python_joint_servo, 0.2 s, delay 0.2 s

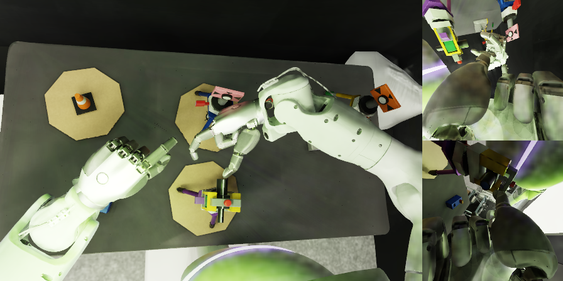R joints 89 -30 -7 78 -60 43 25, 362 34 235, -78 37 -51, -59 -70 39, 68, tips -59 -50 202, -58 -131 201, -29 -73 101, -9 -77 96, 11 -85 87. L joints 27 -81 48 120 -109 -37 16, 393 136 303, 45 -74 -50, 55 -21 81, 29, tips -45 77 195, -45 114 195, -23 80 98, -2 81 92, 15 86 84. Camera 324 163 857, 14 -20 -97, -11 -98 19
right.servo_j([1.556, -0.520, -0.128, 1.366, -1.049, 0.750, 0.442])
right.gripper.move(0.068)
right.move_thumb(-0.059, -0.050, 0.202)
right.move_index(-0.058, -0.131, 0.201)
right.move_middle(-0.029, -0.073, 0.101)
right.move_ring(-0.009, -0.077, 0.096)
right.move_little(0.011, -0.085, 0.087)
left.servo_j([0.465, -1.407, 0.839, 2.086, -1.896, -0.646, 0.285])
left.gripper.move(0.029)
left.move_thumb(-0.045, 0.077, 0.195)
left.move_index(-0.045, 0.114, 0.195)
left.move_middle(-0.023, 0.080, 0.098)
left.move_ring(-0.002, 0.081, 0.092)
left.move_little(0.015, 0.086, 0.084)

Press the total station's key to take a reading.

right.servo_j([1.583, -0.521, -0.121, 1.363, -1.050, 0.777, 0.442])
right.gripper.move(0.070)
right.move_thumb(-0.059, -0.051, 0.202)
right.move_index(-0.057, -0.130, 0.201)
left.gripper.move(0.032)
left.move_thumb(-0.045, 0.078, 0.195)
